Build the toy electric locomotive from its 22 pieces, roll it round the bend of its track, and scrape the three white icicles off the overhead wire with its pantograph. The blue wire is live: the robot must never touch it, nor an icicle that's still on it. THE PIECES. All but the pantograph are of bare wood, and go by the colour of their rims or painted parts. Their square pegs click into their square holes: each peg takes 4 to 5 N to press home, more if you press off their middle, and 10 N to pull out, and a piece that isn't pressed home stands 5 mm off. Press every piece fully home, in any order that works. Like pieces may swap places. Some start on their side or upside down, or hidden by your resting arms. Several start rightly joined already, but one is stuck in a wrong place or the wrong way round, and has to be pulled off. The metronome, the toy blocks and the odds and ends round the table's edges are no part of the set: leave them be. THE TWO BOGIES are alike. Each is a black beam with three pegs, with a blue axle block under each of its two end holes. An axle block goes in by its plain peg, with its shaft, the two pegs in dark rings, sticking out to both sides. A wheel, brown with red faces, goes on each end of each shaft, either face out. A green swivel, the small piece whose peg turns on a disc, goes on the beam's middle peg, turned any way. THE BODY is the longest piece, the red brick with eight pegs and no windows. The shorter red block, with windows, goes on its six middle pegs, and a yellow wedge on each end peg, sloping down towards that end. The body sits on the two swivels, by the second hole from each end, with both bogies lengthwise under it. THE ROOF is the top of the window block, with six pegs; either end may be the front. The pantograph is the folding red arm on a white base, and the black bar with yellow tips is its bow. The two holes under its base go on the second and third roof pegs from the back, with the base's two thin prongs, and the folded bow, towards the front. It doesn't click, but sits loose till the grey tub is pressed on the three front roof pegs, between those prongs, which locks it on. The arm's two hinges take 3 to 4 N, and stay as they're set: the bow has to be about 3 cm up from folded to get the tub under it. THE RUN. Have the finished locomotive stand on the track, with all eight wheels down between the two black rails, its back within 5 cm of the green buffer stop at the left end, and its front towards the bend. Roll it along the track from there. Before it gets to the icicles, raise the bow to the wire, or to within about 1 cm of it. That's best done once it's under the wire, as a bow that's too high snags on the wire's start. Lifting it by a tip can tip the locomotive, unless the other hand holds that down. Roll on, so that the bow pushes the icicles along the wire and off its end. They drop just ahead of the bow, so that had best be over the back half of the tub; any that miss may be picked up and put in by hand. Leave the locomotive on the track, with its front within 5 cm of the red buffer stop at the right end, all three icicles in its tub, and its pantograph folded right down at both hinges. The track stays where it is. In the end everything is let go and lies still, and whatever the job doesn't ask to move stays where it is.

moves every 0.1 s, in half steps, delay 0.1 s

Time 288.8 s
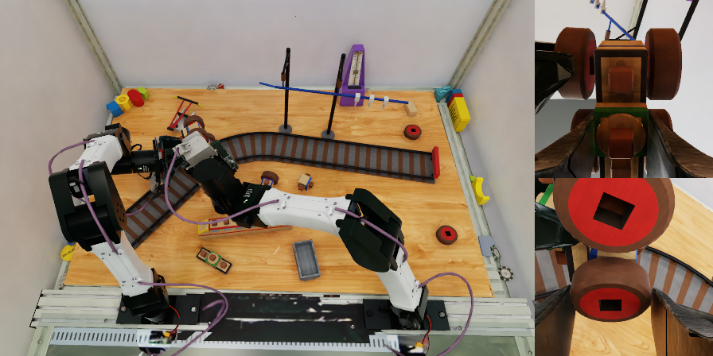C560 R457688381471527592586465537051 L449690386592529525468522592031

R500494500494512504490
R501496498496508505490
R505498504497506505490 L504496497499500497490
R505500512499506506490 L507492495497500496490
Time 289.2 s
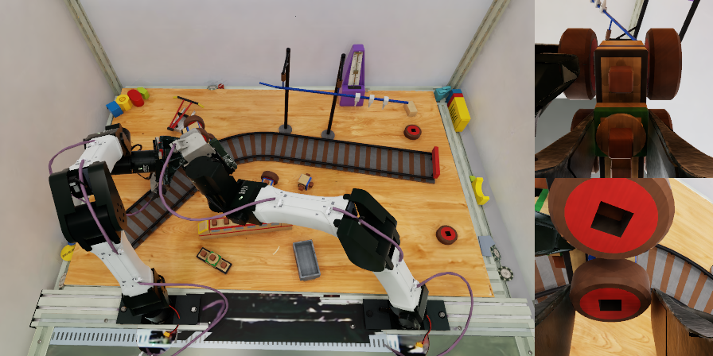C560 R458688381475530592587466535051 L449690386593529524469522592031

R504500511500504504490 L505492494
R504502515500504504490 L506492492496500494490
R504502520500504504490 L507490490496500494490
R503502521499504506490 L508488488495502493490
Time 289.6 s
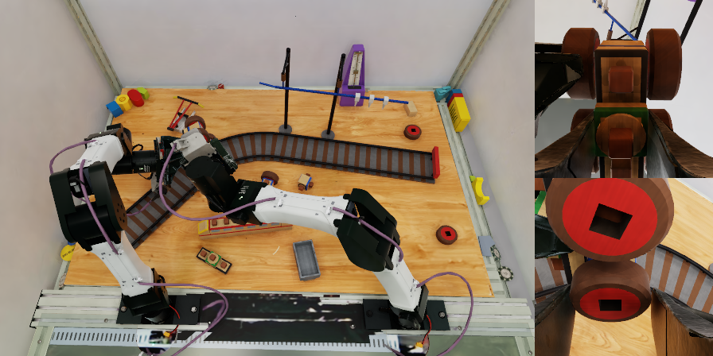C560 R458688382476530592588466534051 L449690386593529524469523592031

R505504527499506506490 L512486486493502492490
R507506530499506506490 L513484482492502489490
R506506532501506507490 L514484480492502489490
R506508532501506507490 L514484480492502489490
R506506532501506507490 L514484480492502489490
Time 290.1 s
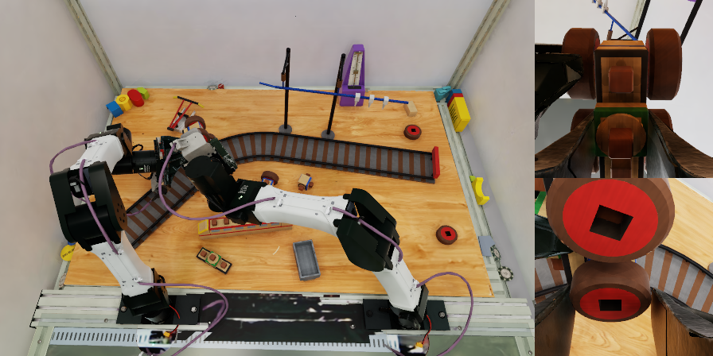C560 R458688382476530592588465534051 L449690386593529524469523592031

R506506532501506507490 L514484480492502489490
R506506532501506507490 L514482480492502489490
R506506532501506507490 L514482480492502489490
R506506532501506507490 L514482480492502489490
R506506532501506507490 L514482480492502489490
R506506532501506507490 L514482480492502489490
R504504524501504507490 L512486486493502492490
R501502521501504507490 L507488490495500493490
R499500515501502507490 L504490493498500495490
R497498510501502507490 L502492496499500497490
R495496506499500506490 L497494501501498498490
R493494501499500506490 L494496504503498499490
R492494503499500506522 L496496505
R494494504499500506522 L496496503
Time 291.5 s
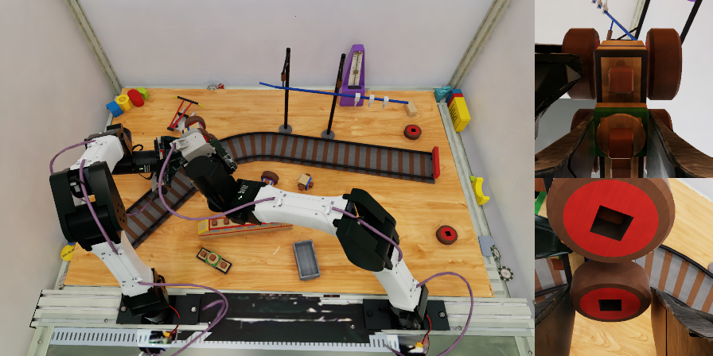C560 R458688382477530592588465534051 L449690386593529524469523592031

R494494504499500506519 L496496503
R497492501 L490498506504496502490
R499490502502502505500 L485500508505494503490
R499490502 L484500510505494503490
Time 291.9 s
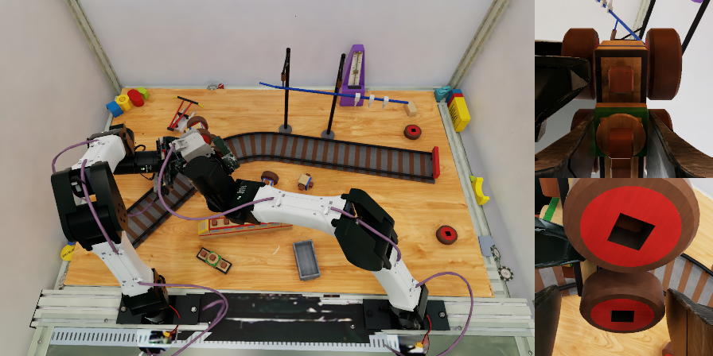C560 R457689382476531592587466534071 L451690385593528522471524592031

R501490503 L484500510505494503490
R499490502 L484500510505494503490
R499490502 L484500510505494503490
R499490502 L484500510505494503490
R499490502 L485500508505496503490
R499488502 L488498507505496503490
R501490503 L490498506
R501492503 L491498505
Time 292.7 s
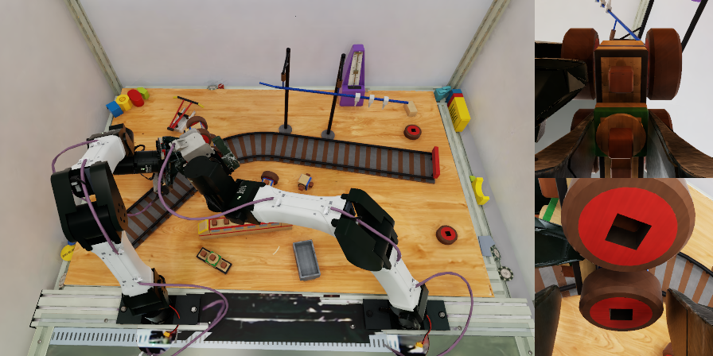C560 R457689382476530592588466534071 L451690386593528523470523593031

R501492503 L491498505
R502492501 L492498503
R502492501 L492498503
R502492501 L492498503
R502492501 L492498503
R502494501 L492498503
R502492501 L494498504
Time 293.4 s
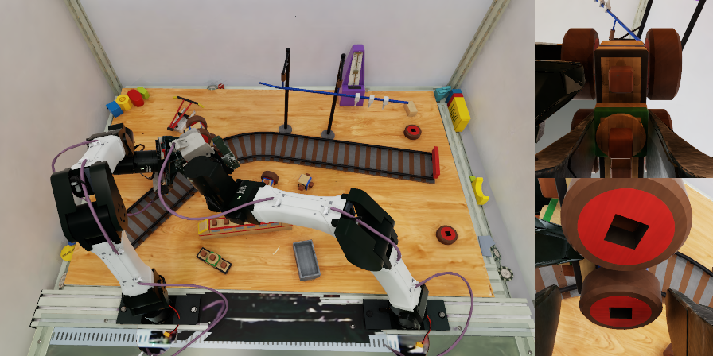C560 R457689382476530592588466534071 L450690386593528523470522593031

R502494501 L495498502
R502494501
R502494501
R502494501
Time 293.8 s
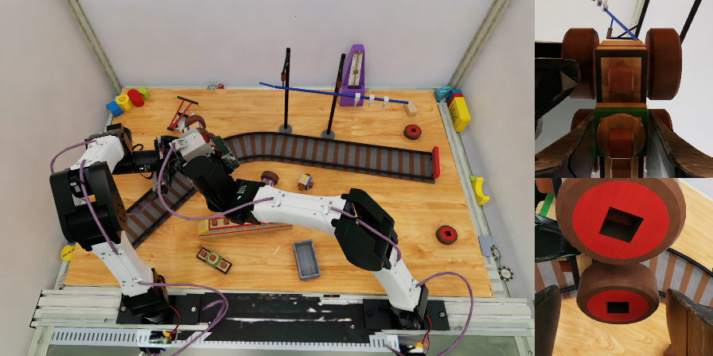C560 R457689382476530592588467534071 L450690386593528524469522592031

R502494501
R502494501
R502494501
R502494501
R502494501
R502494501
R502494501
R502496501
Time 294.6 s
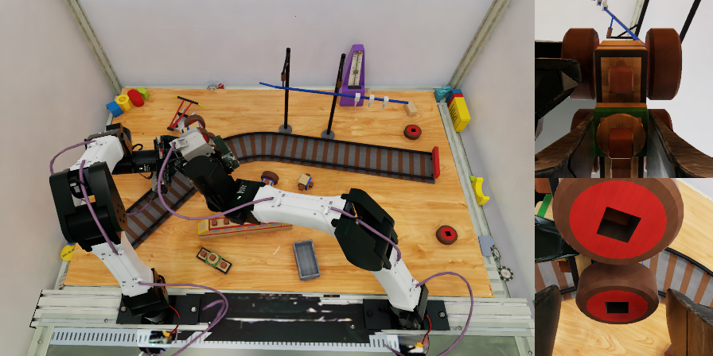C560 R457688382476530592588467534071 L449689386593528525469522593031

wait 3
R504496487
R511492474
R517488452
R525486436
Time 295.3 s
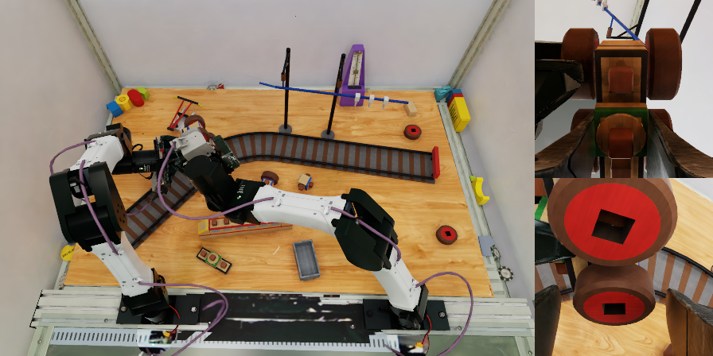C560 R457688382477529593589467532071 L449689386593528525469522592031

R526460435
R520432445
R519422471 L504508497507504508490
R521426490 L507514495516510517490
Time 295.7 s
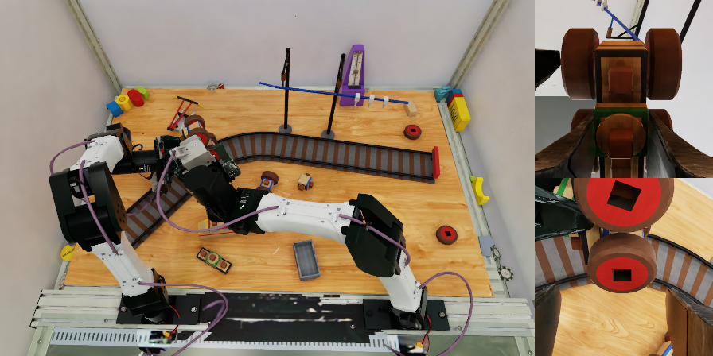C560 R458684375476529593589468533071 L449689386593528525469522592031

R516444495 L515524492525516526490
R517466493 L523530494532520534490
R517486488496498494500 L527536495537522538490
R517492488496498494500 L533542496538526541490
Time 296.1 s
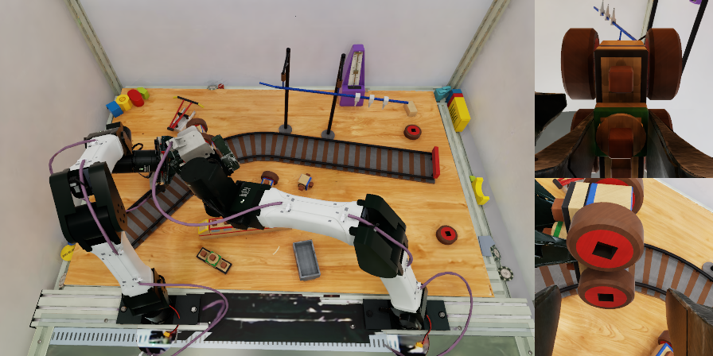C560 R458677375476528593589469532071 L450691385591534523472510595031

R516488490 L530540499544526542490
R513486491 L523538503546526543490
R513484491 L516534503549526540490
R512484490 L513530504552528539490
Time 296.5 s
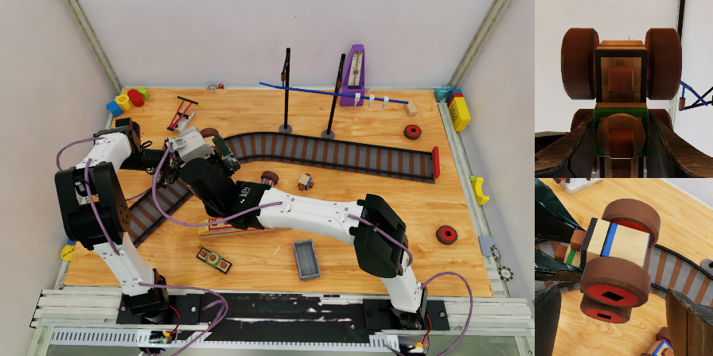C560 R459678374476529593589468533071 L455696384587546519483492598031

R512484490 L509526504553528537490
R512482490 L507526504554528535490
R512482490 L504524502554530535490
R512482490 L501524503554530535490
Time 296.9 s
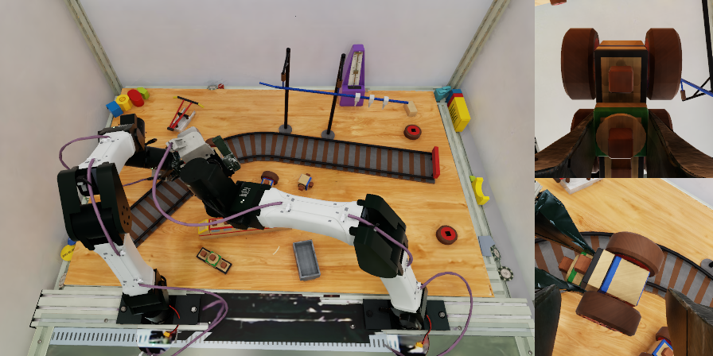C560 R459678374476529593589468533071 L456699382582555518497472596031

R512482490 L498524504554532535490
R512482490 L496524505555532534490
R511482492 L495522506555534534490
R508486493 L492520507555534534490
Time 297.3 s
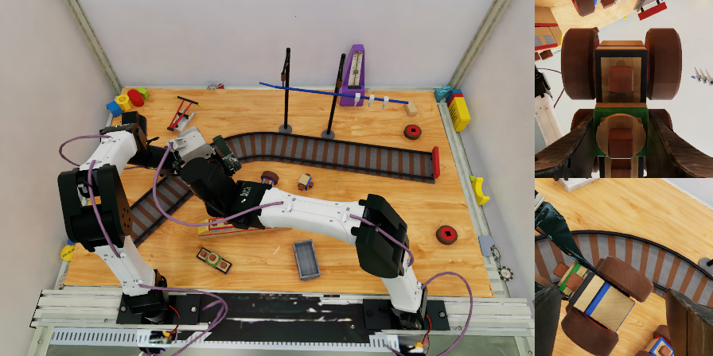C560 R460677374477529593589467533071 L456702381577561520515454587031

R504496497 L490520506555534534490
R501506498 L489520508555536534490
R498512499 L486520511553536533490
R498510499 L486522511553536533490
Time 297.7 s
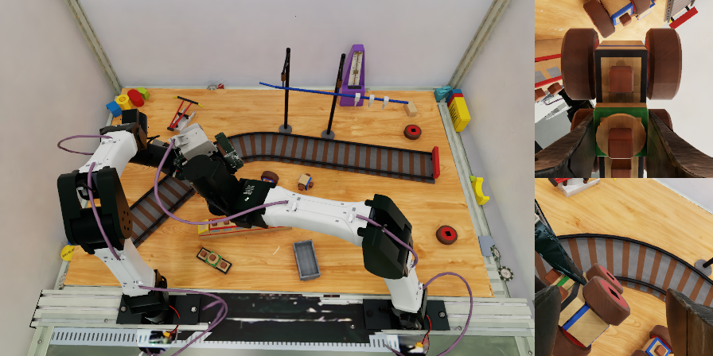C560 R461674374476529593589468533071 L455704379572566522533440573031

R498510499 L483522512550536534490
R498510499 L482520514552538535490
R498510499 L480520513552538535490
R496510498 L478520514550540534490
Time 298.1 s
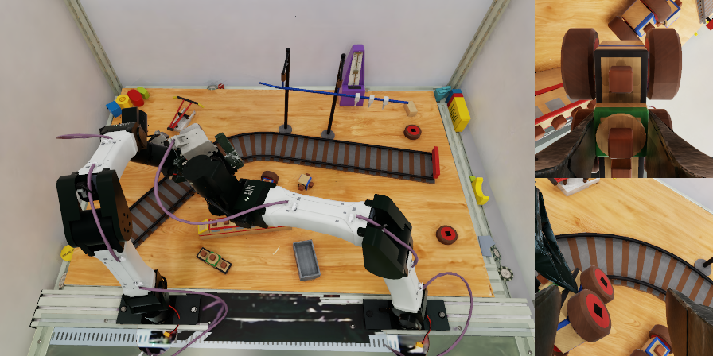C560 R461675374476529593589468533071 L453706378568570524551433554031

R496510498 L476520517550540534490
R496510498 L474520516549540535490
R498510499 L472518520549540535490
R498510499 L472516522549540537490
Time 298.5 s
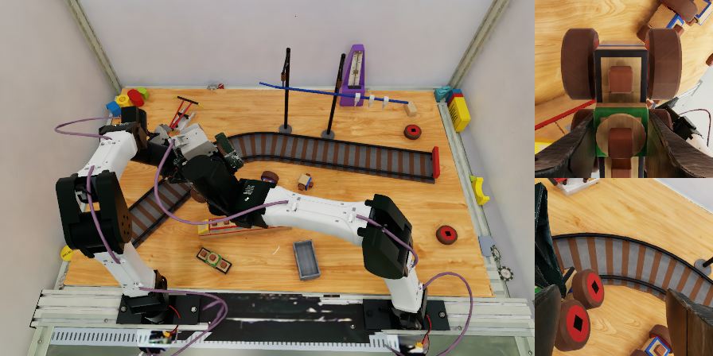C560 R461675374476529593589468533071 L451709377563573526566432531031

R498510499 L472516522549540537490
R498510499 L471516523547540536490
R498510499 L468516524546540538490
R496510498 L467516526546540538490
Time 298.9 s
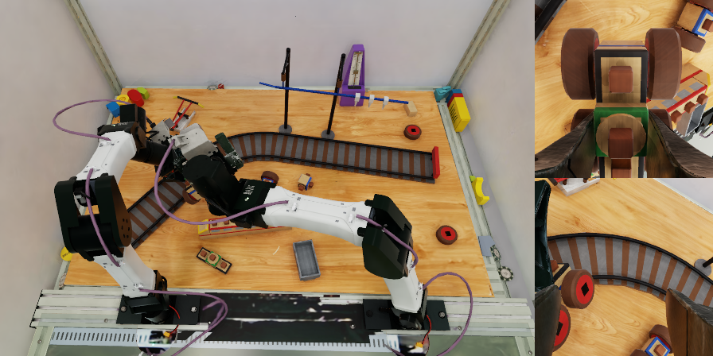C560 R461675374476529593589468533071 L447710377559576529578438506031

R496510498 L465516525543542539490
R498510499 L464516527543542539490
R498508499 L464514527541542540490
R498510499 L464512529542542541490
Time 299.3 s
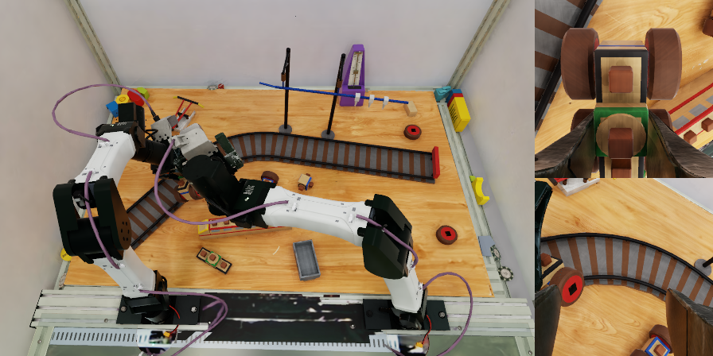C560 R461675374476529593589468533071 L443712378554578531584449482031

R498510499 L464508529541542543490
R498508499 L463506531541542543490
R498510499 L463508531540542542490
R496510498 L462510532537542543490
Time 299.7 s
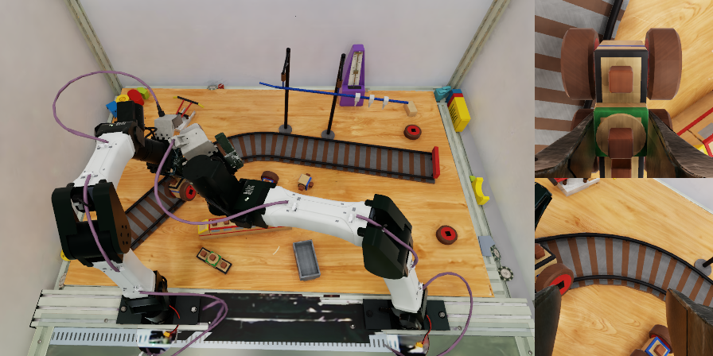C560 R461675374476529593589468533071 L439712379548581534585467459031

R496510498 L462510532536542544490
R498510499 L461508534534540544490
R498508499 L469506532530532535490
R498510499 L477510529523522527490
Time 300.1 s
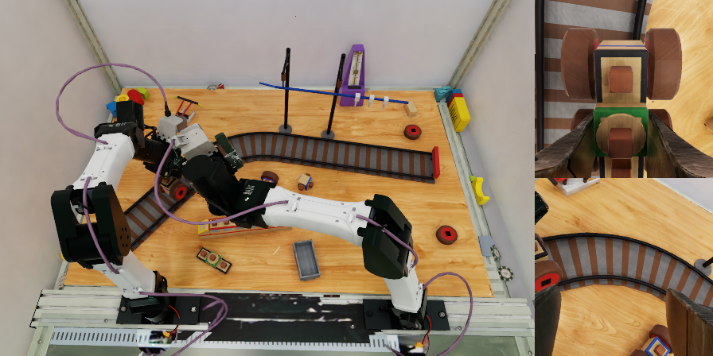C560 R461675374476529593589468533071 L434713380543583536579485440031

R498510499 L483518525517514520490
R498510499 L487522522514508516490
R498510499 L487524522513506515490
R496510498 L489524523514504513490
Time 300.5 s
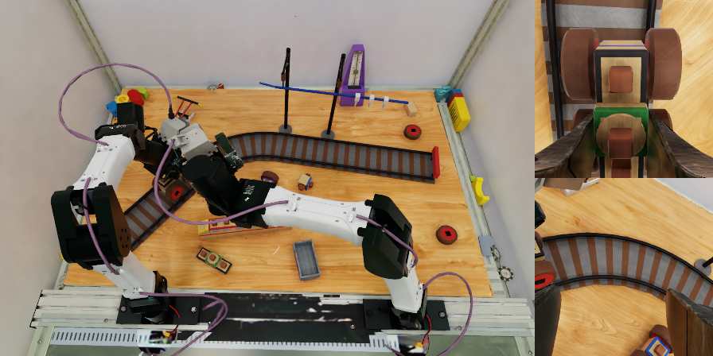C560 R461675374476529593589468533071 L433715380541584536575492434031

R498508499 L489520526514504513490
R498508499 L490516524512502512490
R498508499 L490508524512502512490
R498508499 L490506524511500510490
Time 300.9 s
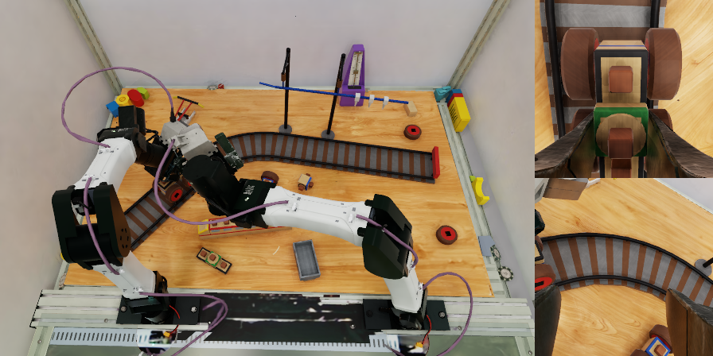C560 R461675374476529593589468533071 L432717380541584537574494433031

R498508499 L491506522509500509490
R498508499 L494506522509500509490
R498508499 L494506522509500509490
R500508500 L492506521509500509490
R500508500 L492508521509500509490
R500508500 L492508521509500509490
R500508500 L494506522509500509490
R500508500 L492508521509500509490
R500508500 L493508519509500509490
R500508500 L492508521509500509490
R500506500 L493506519508500511490
R500504500 L492506521509500509490
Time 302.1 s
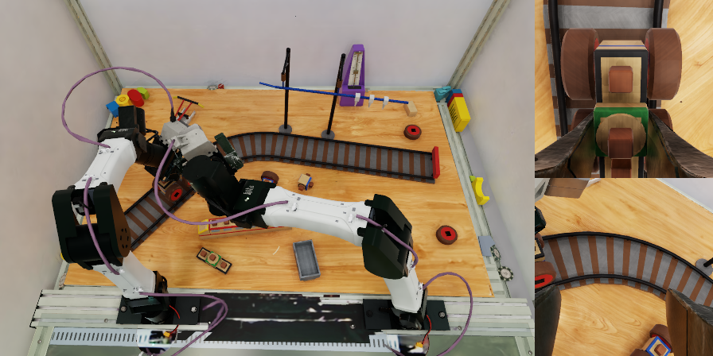C560 R461675374476529593589468533071 L432718381540584537574494433031

L492506521509500509490
L492506521509500509490
L494506522509500509490
L492506521509500509490
L495504520507500508490
L497506516505502507490
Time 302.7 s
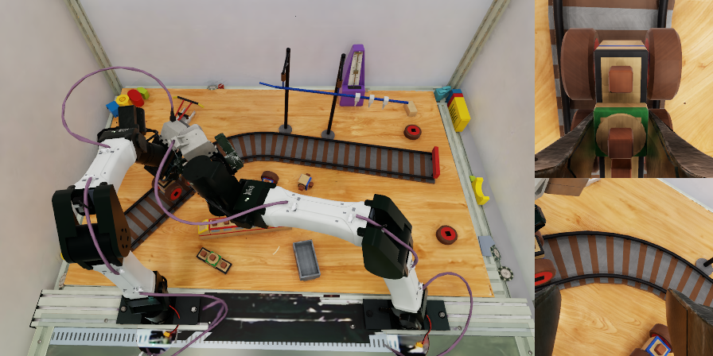C560 R461675373476529592589468533071 L432718381539584538574496433031

L496506513505500507490
L497506514505502507490
L497506514505500507490
L497506514505500507490
L497510514505500507490
L496512513504500506490
L495516515505502504490
L495518515505502504490
L495518515505502504490
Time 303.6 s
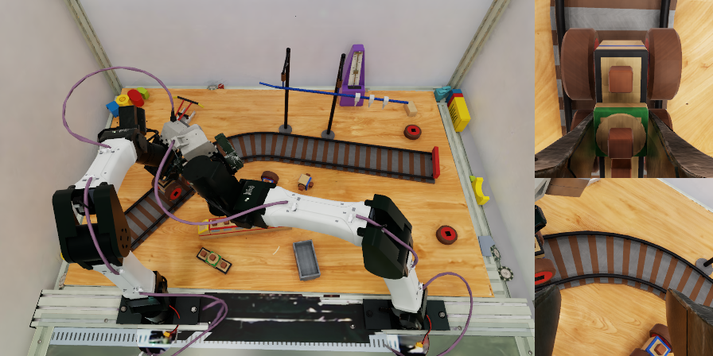C560 R461675373476529592589468533071 L432718382539584539574497432031

L496518513
L496516513
L496516513
L496516513
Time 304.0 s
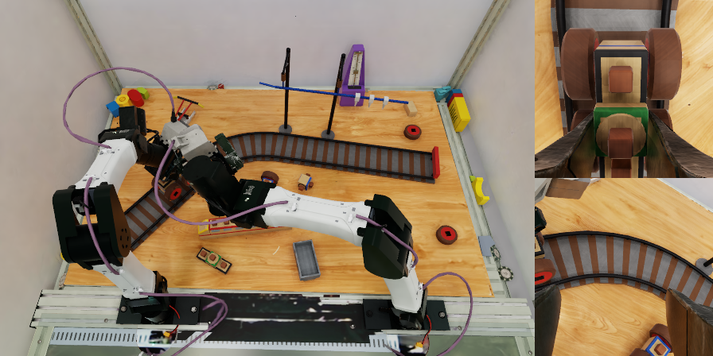C560 R461675373476529592589468533071 L432718382539583539573498432031

L496516513
L496516513
L496514513
L496514512
L496512507
L497510505
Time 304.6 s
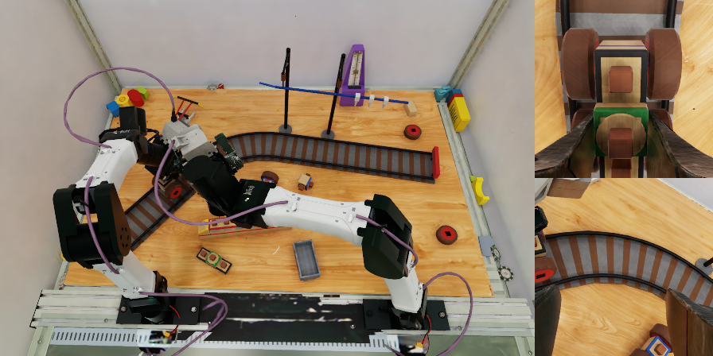C560 R461675373476529592589468533071 L431719383539583540573499432031

L496510503
L496510503
L496510503
L496510503
L496510503
L496510503
L497508501
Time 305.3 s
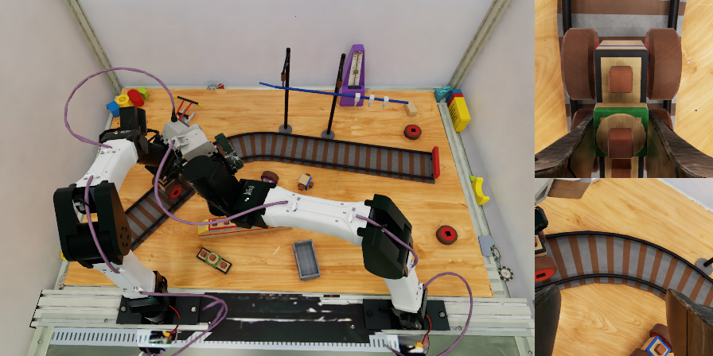C560 R461675373476529592589468533071 L431719383539583540573499432031

L499504502
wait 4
L500508500
L500512500
L500516500
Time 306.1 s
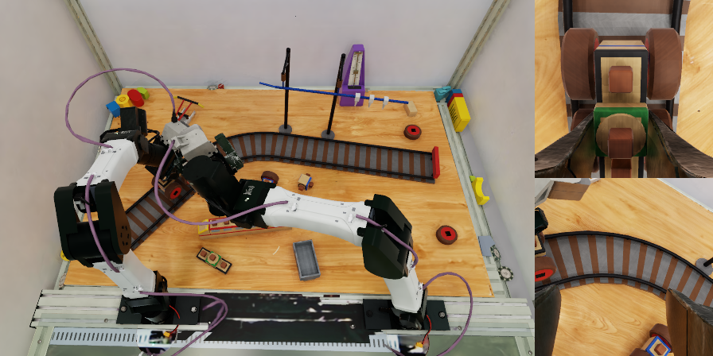C560 R461675373476529592589468533071 L431720383538583540573499432031

L502518501
L501518503
L501516503
L501510503
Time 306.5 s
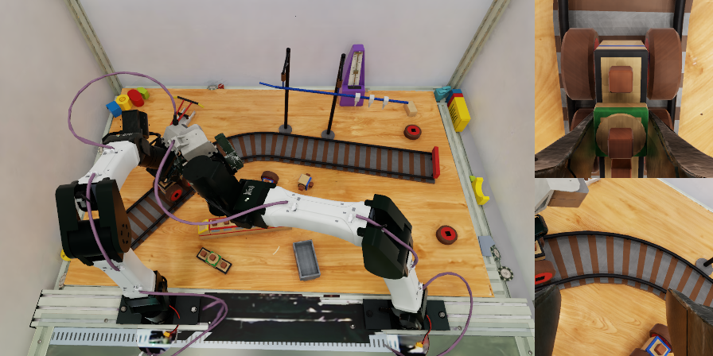C560 R461675373476529592589468533071 L431723383538584539573499432031

L501504503
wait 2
L502500501
L500498500
L500498500500500500525
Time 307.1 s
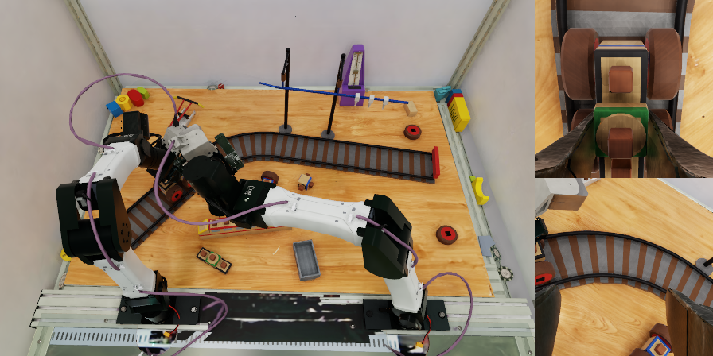C560 R461675374476530592589468533071 L431724383538584539573499432031

L500498500500500500525
L501498498500500500522
hold
L500500496
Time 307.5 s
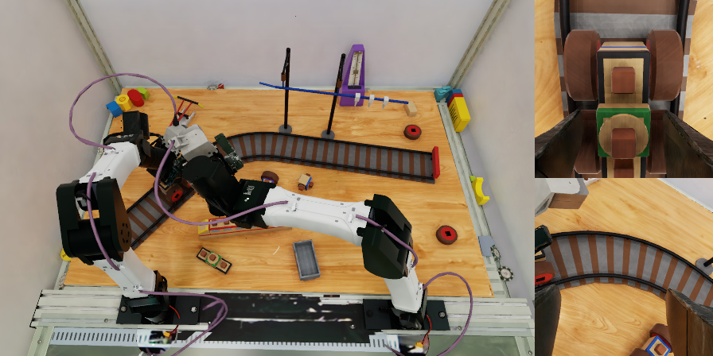C560 R461675374476530592589468533071 L431724384538583540573500432055

L500500496
L501500494
L501500494
L501500494
L501500494
L501500494
L501500494
L501500494
L501500494
L501500494
L501500494
L501500494
L500500496
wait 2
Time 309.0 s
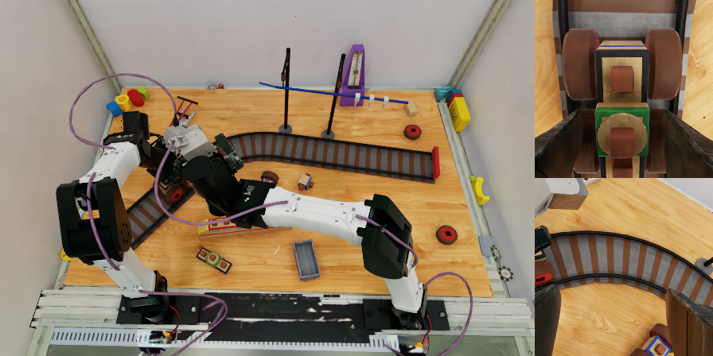C560 R461675374476530592589468533071 L431724383538584540573499432055

hold
hold
R517500502498502499500 L500484500
R532500502497502496500 L500468500
R558500504495504496500 L505444509503494504500
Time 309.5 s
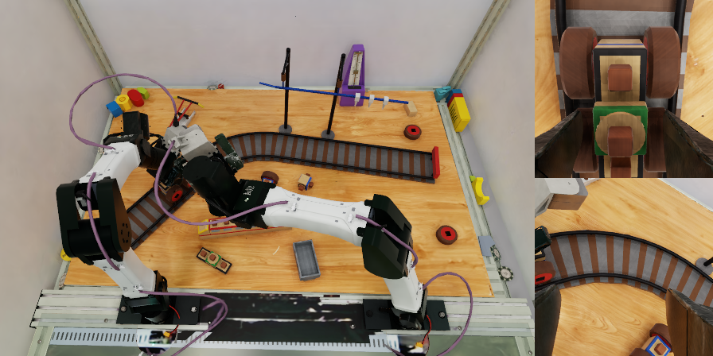C560 R461676373476530592588467533071 L431724382538584539573498432055

R580488501494504495500 L508420524507490508500
R600464505494506499500 L519406538514480513500
R608444506494506504500 L524406541515472514500
R605444505496506505500 L524416538515466514500
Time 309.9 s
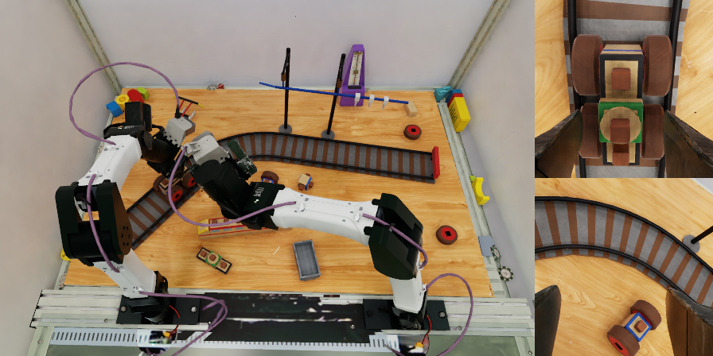C560 R471682374481536591586461533071 L433716385534585541575503433055

R602460501493506501500 L520420537514462512511
R600476500490504497500 L517420537518458509511
R603484499488504496500 L517414537521458508509
R577484498491502500500 L510430529520466505500
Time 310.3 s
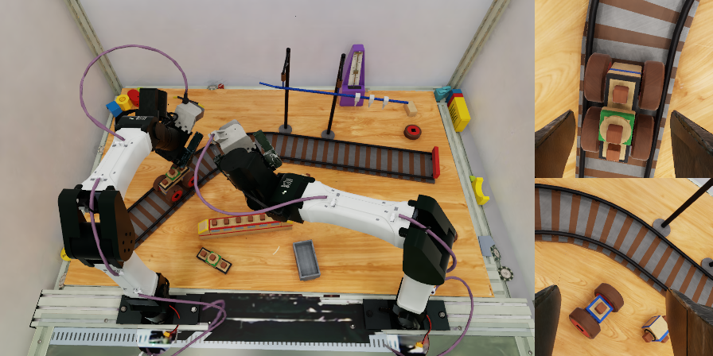C560 R485679375486539591587461531071 L439707390522584549581511443066

R579480499493502501500 L511426528521466502500
R580478497492502503500 L514422527524464501500
R595484498489502499500 L522408533530462499500
R577480498493502501500 L519418529528470498500
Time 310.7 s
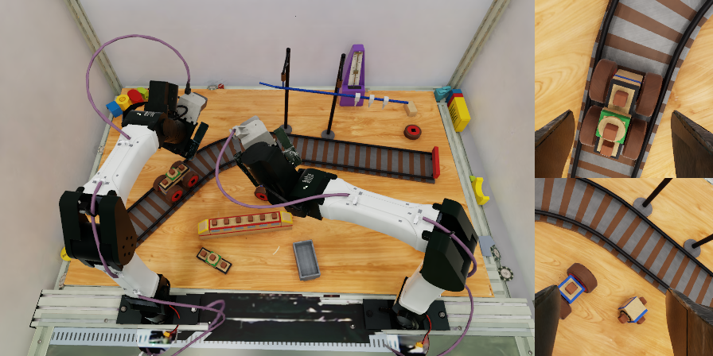C560 R497679376489544589587460531071 L442701393513582556587517454067

R577478498492502503500 L519416525528468494500
R577482493490500502500 L518414522529466492500
R592490494487502500500 L530404526531464491500
R576488495491502500500 L524416523529472492500
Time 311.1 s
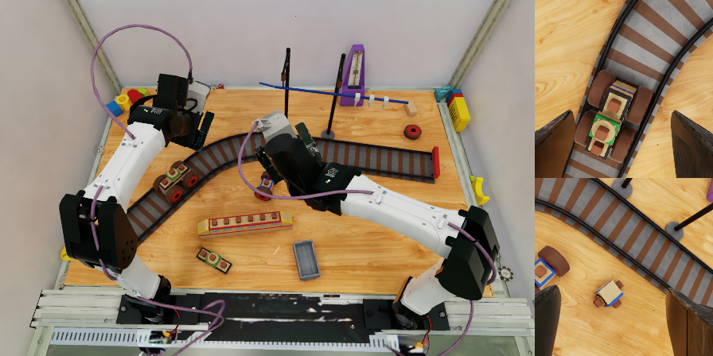C560 R509679377492548587587461530071 L447693395508577563592520465067

R576484495491502500500 L532416516529472487500
R575490492491500500500 L535420511529470483500
R590494493487500498500 L551410510530468479500
R577492493491500500500 L545418509527474482500
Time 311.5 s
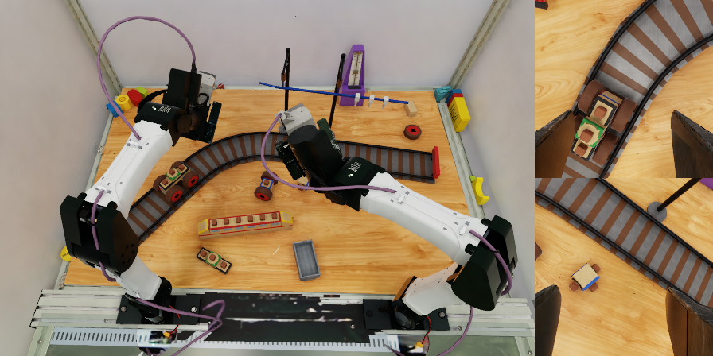C560 R521678378495553585589463528071 L454686396504571570595519475067

R575486492491498500500 L547426503522476477500
R573490491491496500500 L551440496517480475500
R587494491489496499500 L567446491514482471500
R571494492492496498500 L556452494514486476500
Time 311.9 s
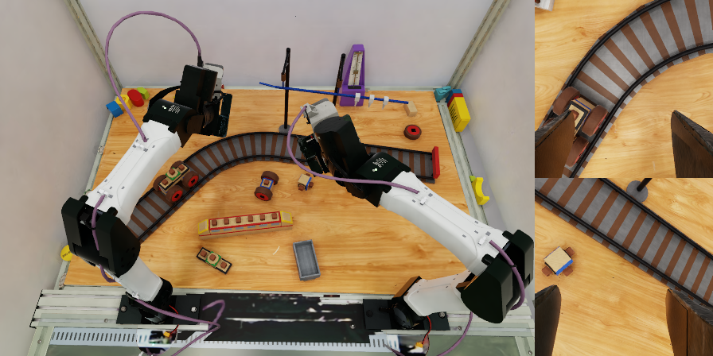C560 R533678379498557582590465527071 L463680395505567574598512482067

R567490491491496500500 L558466491507490477500
R567492491491494500500 L558482486501492476500
R580494491488496501500 L572488480497496474500
R567490491493496501500 L563490486497498479500
